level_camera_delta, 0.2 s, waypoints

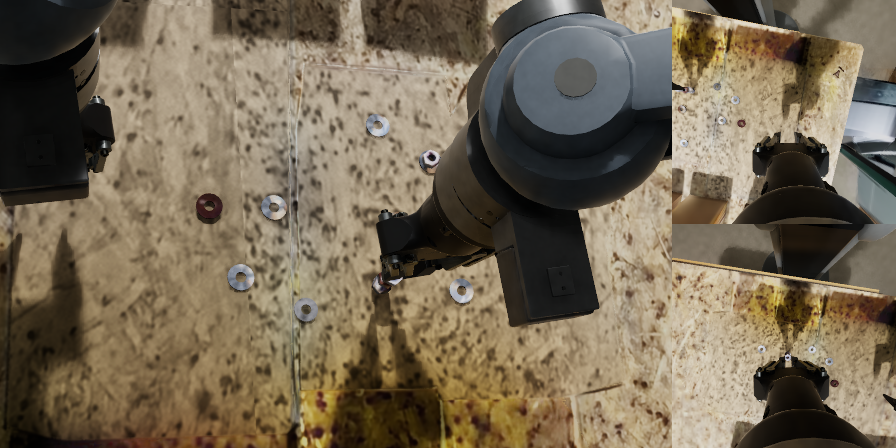R 216 657 200, 0 100 0, -98 0 -19, 13. L -57 658 247, 0 100 0, -98 0 -21, 32. Camera 700, 23 91 33, 97 -25 0

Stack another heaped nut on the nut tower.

R500503500500500500487 L500500500500500500501
